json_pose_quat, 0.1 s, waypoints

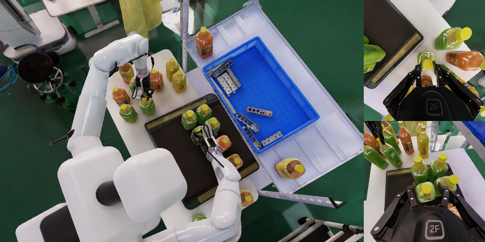R 464 138 249, 13 70 -70, 98 -19 0, 65. L 263 458 202, -17 -19 -97, -73 68 0, 32. Camera 235 -75 1446, 13 24 -96, 89 -46 0
{"right": {"position": [0.464, 0.138, 0.249], "rotation": [0.244, -0.711, -0.589, -0.296], "gripper": 0.065}, "left": {"position": [0.263, 0.458, 0.202], "rotation": [0.119, 0.396, -0.909, 0.053], "gripper": 0.032}}

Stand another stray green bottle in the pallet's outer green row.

{"right": {"position": [0.461, 0.126, 0.268], "rotation": [0.242, -0.713, -0.589, -0.295], "gripper": 0.066}, "left": {"position": [0.262, 0.458, 0.219], "rotation": [0.121, 0.393, -0.910, 0.050], "gripper": 0.000}}
